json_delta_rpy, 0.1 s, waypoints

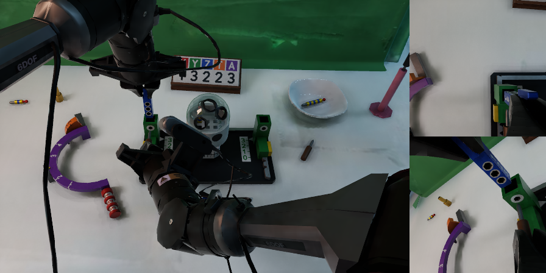R 401 117 68, 85 35 -38, 3 -76 -64, 10. L 472 126 150, 41 1 -91, 3 -100 0, 8. Camera 17 30 537, 67 -1 -75, 1 -100 3

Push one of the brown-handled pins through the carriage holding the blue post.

{"right": {"position": {"x": 1.0, "y": 1.0, "z": -0.3}, "rotation": {"roll": -0.6, "pitch": -0.4, "yaw": 0.0}, "grip": 0.00}, "left": {"position": {"x": 0.0, "y": 0.0, "z": -4.0}, "rotation": {"roll": -0.2, "pitch": -0.1, "yaw": 0.5}, "grip": 0.00}}
